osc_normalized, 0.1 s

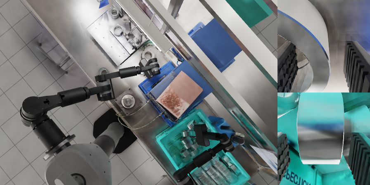R 593 -333 99, -36 20 -91, -48 -87 0, 42. L 622 243 29, -21 2 -98, -11 -99 1, 33. Camera 447 102 1491, 3 3 -100, 77 -64 0

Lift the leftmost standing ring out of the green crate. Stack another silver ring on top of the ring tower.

[-0.007, 0.001, -0.033, 0.000, 0.000, 0.000, -0.06, -0.001, -0.006, 0.001, 0.000, 0.000, 0.000, 0.16]
